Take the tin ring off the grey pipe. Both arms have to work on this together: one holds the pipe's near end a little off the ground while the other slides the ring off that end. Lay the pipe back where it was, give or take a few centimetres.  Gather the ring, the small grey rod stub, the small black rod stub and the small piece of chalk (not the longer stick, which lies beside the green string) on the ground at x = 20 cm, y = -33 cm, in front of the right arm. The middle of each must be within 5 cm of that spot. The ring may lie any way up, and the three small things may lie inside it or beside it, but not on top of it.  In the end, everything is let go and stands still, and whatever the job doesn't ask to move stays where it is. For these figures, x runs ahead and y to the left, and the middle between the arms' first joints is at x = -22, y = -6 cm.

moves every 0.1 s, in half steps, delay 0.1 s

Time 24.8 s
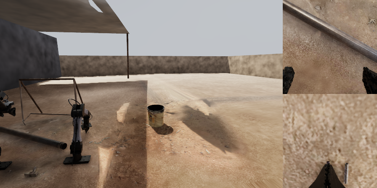C513 R351694597481596522580502559003 L207622541495588548599499513094

R498506510506500500499
R498506510
R498506510
R498506510
R498506510
R498506510
R498506510
R498506510
R498506510
R498506510
R498506510
R498506510
R498506510
R498496507506500500514
R500486506506500500511
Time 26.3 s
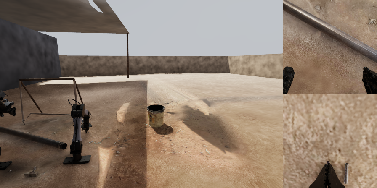C513 R351694597481596522580502559004 L207622541495588548599499513094

R496434501504500502508
R496384493500498500500
R464372550519474518509
R434368609540452536509
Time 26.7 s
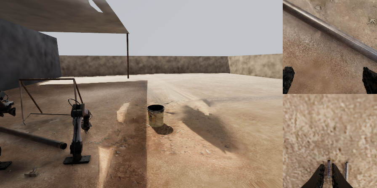C513 R351691598480596522580503560015 L207622541495588548599499513094

R417380638557434549516
R414404638558428553511
R420422627555430553515
R422416623556434552510
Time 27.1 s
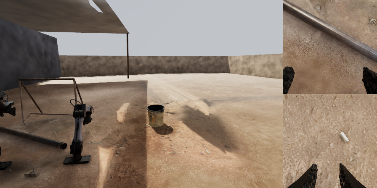C513 R342680616458585532564502577032 L207622541495588548599499513094

R442442600545458535506
R462472574532480517500
R480496529511494506500
R493502507501500501500
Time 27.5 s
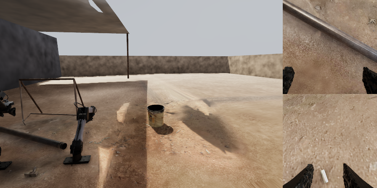C513 R335681633438570535547497588042 L207622541495588548599499513094

R496482504
R496472504
R496470504
R496470504
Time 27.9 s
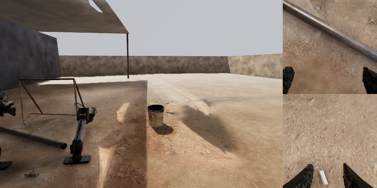C513 R335685634438571534547499589042 L207622541495588548599499513094

R496468504
R494468505
R496468504
R496468504
R496468504
R496468504
R497468505
R497468505
R497468505
R506482479503482497500
R514496453502464490500
R511510461502470493500
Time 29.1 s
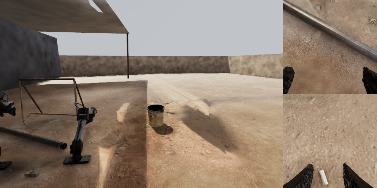C513 R335685634438571533546498589042 L207622541495588548599499513094

R507520483503486500500
R504522496502494506500
R499524496500498506500
R497516500502496506500
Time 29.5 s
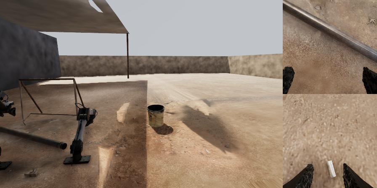C513 R337691629438574527537497593042 L207622541495588548599499513094

R497510503505498506500
R498516504503500503500
R501526501497502500500
R503528497496502496492
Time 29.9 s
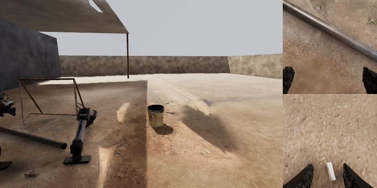C513 R336692630436571528536495593042 L207622541495588548599499513094

R506528498496502496492
R506526498496502496500
R507526496495504494500
R506528495495504494500
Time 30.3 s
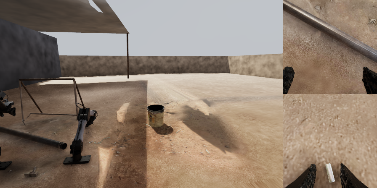C513 R336692630435570529536495593035 L207622541495588548599499513094

R506528495493504493500
R509526495493504493484
R510524494492504491484
R510522494492504491473
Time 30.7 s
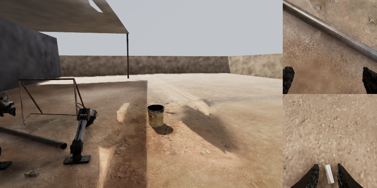C513 R336692631434569530536494593024 L207622541495588548599499513094

R510520494492504491481
R510520494492504491495
R510520494492504491500
R517458480489512491500
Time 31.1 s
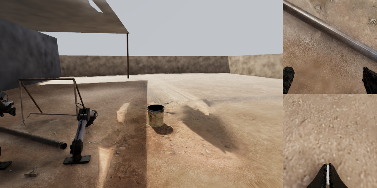C513 R336692631434569530536494593006 L207622541495588548599499513094

R523396466487520488496
R534366454496544493496
R540342449511566498496
R547358423520582504496
R549380422527590506496
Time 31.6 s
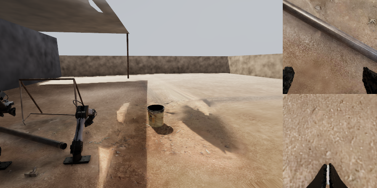C513 R341688620444577530550502587006 L207622541495588548599499513094

R541422413519580507496
R536450414515568505496
R519476452515538505496
R506496479517514504496
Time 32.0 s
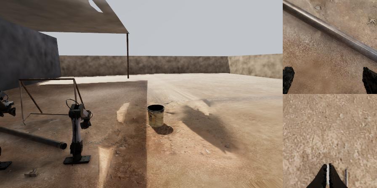C513 R348685596463580548580501561006 L207622541495588548599499513094

R498506510517504504496
R495514515514500504496
R494514521513500502496
R493512519511500504496
